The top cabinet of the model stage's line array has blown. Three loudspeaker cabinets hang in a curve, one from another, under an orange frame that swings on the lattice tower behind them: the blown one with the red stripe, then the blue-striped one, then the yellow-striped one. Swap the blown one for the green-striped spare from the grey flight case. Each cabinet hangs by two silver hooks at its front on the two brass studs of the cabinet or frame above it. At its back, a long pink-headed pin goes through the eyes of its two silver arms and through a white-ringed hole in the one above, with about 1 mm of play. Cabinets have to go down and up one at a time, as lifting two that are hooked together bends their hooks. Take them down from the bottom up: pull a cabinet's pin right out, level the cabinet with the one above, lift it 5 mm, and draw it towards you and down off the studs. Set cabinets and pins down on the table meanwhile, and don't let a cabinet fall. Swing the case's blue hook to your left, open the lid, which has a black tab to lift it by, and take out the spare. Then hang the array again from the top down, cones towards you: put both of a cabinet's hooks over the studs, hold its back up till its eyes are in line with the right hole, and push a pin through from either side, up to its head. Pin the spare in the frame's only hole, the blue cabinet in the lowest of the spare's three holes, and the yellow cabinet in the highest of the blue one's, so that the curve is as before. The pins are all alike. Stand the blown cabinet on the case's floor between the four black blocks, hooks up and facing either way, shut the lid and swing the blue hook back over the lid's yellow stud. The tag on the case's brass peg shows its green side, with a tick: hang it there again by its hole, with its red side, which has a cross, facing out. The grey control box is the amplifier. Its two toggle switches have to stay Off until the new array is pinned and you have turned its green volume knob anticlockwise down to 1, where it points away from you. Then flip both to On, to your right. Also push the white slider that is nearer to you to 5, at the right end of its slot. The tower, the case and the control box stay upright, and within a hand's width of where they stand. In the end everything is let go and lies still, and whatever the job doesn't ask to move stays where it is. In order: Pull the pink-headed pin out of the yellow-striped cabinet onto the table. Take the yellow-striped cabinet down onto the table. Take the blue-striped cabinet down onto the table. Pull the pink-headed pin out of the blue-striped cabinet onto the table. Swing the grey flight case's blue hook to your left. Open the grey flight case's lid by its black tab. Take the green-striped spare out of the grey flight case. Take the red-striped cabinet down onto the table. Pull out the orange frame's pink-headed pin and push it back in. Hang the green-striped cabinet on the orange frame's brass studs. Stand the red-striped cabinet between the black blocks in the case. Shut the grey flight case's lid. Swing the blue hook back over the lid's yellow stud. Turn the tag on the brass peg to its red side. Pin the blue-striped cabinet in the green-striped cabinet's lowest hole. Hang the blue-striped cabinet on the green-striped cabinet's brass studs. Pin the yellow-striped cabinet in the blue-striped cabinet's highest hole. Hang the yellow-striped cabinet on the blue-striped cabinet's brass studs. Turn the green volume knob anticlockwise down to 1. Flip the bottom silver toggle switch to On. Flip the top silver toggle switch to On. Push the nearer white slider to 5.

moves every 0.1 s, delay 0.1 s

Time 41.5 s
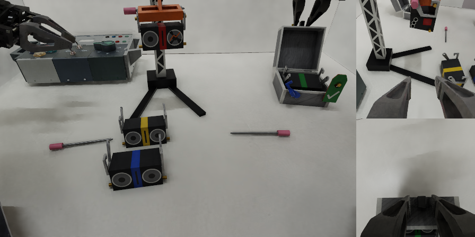C537 R591547415504597523599500484026 L447539360592537513513501401029

R499494500
R500495500
R499481492504496499500
R498467484507492498500
R496471479504484498509
R495484477500479498509
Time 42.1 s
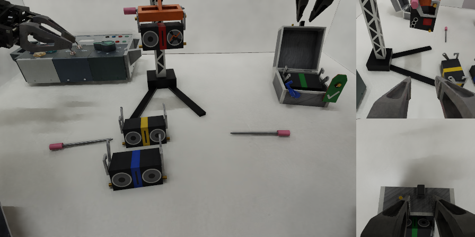C537 R591539411503596528600498498031 L447539360592537513513501401029

R494497476496475499512
R494501475494474499508
R495501475494474499511
R494501476494474498507
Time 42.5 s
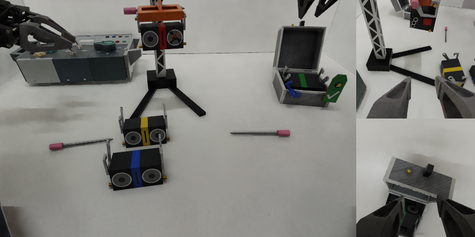C537 R590538404497597523596496528043 L447539360592537513513501401029

R493501475493474499510
R493502475493474499507
R493503475493474499511
R493506475493474499508
